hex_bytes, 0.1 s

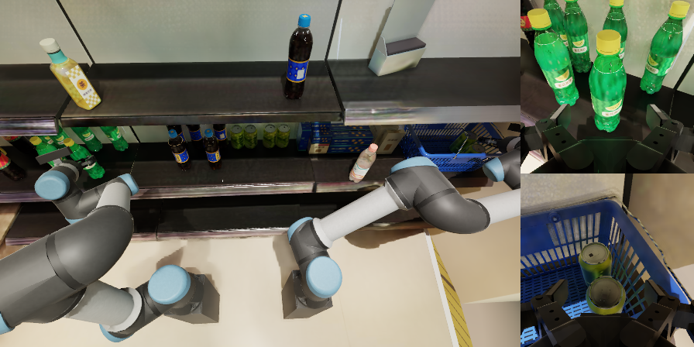R 1008 779 709, 24 65 72, 95 0 -32, 85. L -696 769 573, -39 57 72, 88 -1 48, 85. Camera 960, 1 82 57, 100 -2 0

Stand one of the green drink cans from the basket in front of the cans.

7EF7F88407FD7D17FD003800800800800800800000
